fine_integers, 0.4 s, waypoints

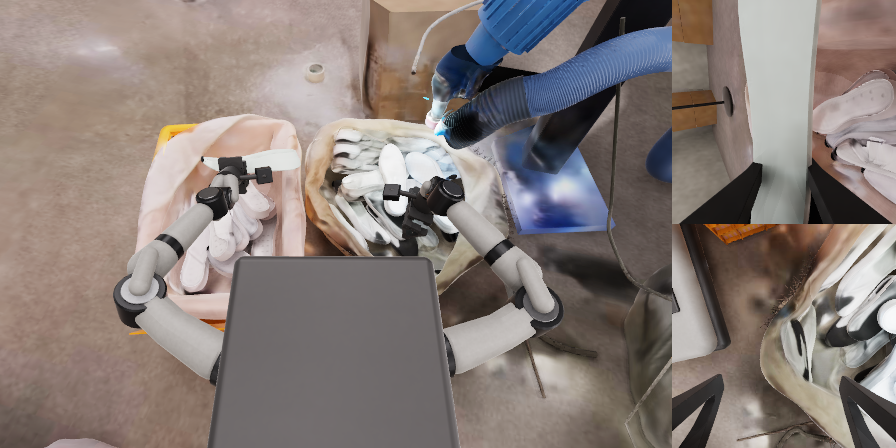R 429 -205 491, 0 26 -97, 97 -24 -6, 89. L 589 267 523, 82 -8 -56, -57 -7 -82, 23. Camera -180 2 1426, 54 -1 -84, 1 -100 1
42889,-20505,49100,-23102,-18033,-2401,8884,58925,26694,52259,-16913,16432,-9767,2327

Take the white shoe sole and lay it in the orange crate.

42994,-20436,49453,-23080,-18081,-2419,8928,61380,33882,51216,-18116,15405,-9586,0
